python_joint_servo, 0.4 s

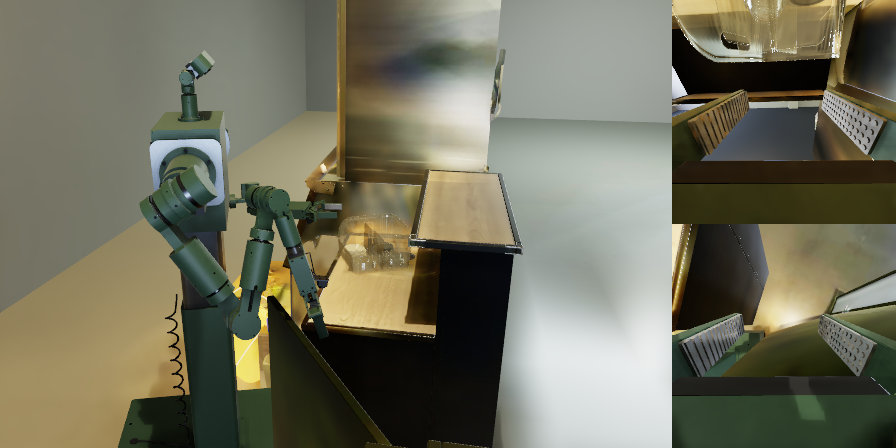R joints 123 -85 72 133 17 -147 -150, 316 -442 165, 28 -2 -96, 0 -100 2, 85. L joints -57 -89 78 -122 -104 31 -82, 480 386 182, 94 -35 6, 35 94 3, 84. Camera 174 -1706 900, 13 93 -34, 99 -14 0
right.servo_j([2.154, -1.476, 1.249, 2.319, 0.290, -2.560, -2.625])
right.gripper.move(0.085)
left.servo_j([-0.995, -1.561, 1.356, -2.130, -1.815, 0.535, -1.432])
left.gripper.move(0.084)

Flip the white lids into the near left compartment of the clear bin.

left.servo_j([-0.866, -1.574, 1.293, -2.270, -1.828, 0.571, -1.475])
left.gripper.move(0.085)
